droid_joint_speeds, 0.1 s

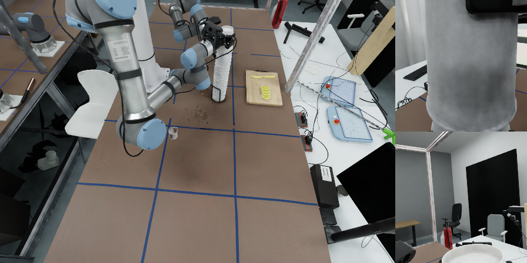R joints 38 -72 108 -2 84 30, 499 -122 461, 58 81 -2, 81 -58 -10, 70. L joints -25 -135 -91 -150 -81 -22, 482 -123 329, 52 -76 -38, -83 -56 0, 82. Camera 409 -1123 1010, -3 57 -82, 100 7 2

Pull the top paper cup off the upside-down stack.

[0.23, 0.10, 0.31, -0.42, 0.19, 0.13, 0.20, 0.00, 0.00, 0.00, 0.00, -0.01, 0.00, 0.07]
